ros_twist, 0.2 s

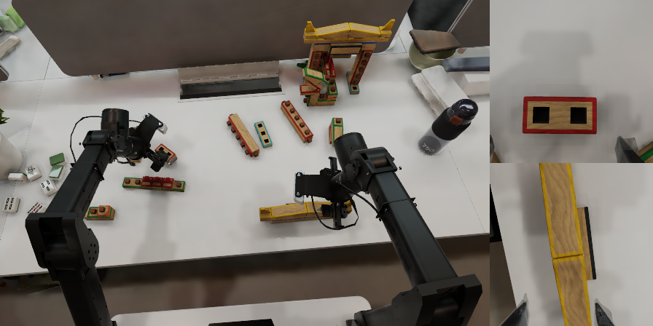R 307 -227 143, 7 26 -96, 99 -13 4, 44. L 522 222 79, 38 -33 -86, -66 -75 0, 80. Camera 39 -28 903, 46 -1 -89, -7 -100 -2

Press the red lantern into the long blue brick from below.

right_twist: {linear: {x: 0.000, y: 0.000, z: 0.000}, angular: {x: 0.00, y: 0.00, z: 0.00}}
right_gripper: {position: 0.044}
left_twist: {linear: {x: 0.043, y: -0.028, z: -0.121}, angular: {x: -0.01, y: 0.01, z: 0.01}}
left_gripper: {position: 0.082}
